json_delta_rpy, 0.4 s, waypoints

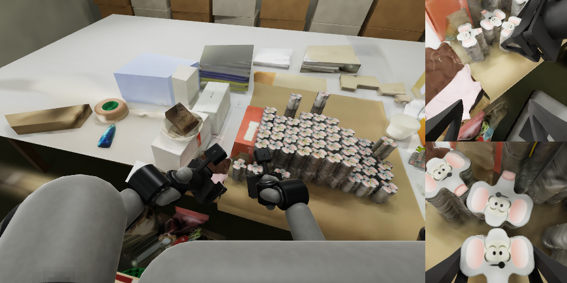R 458 -88 35, 63 9 -77, 15 -99 0, 52. L 402 52 122, 39 -59 -70, -83 -56 1, 67. Base. Camera 63 60 645, 69 1 -72, 0 -100 -1

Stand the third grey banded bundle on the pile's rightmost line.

{"right": {"position": {"x": -18.7, "y": -19.1, "z": 38.3}, "rotation": {"roll": 0.4, "pitch": -1.0, "yaw": 0.2}, "grip": 0.41}, "left": {"position": {"x": -0.1, "y": -0.2, "z": -0.2}, "rotation": {"roll": -0.1, "pitch": 0.1, "yaw": 0.0}, "grip": 0.75}, "base": {"forward": 0.0, "left": -0.1, "turn_left": 0.0}}
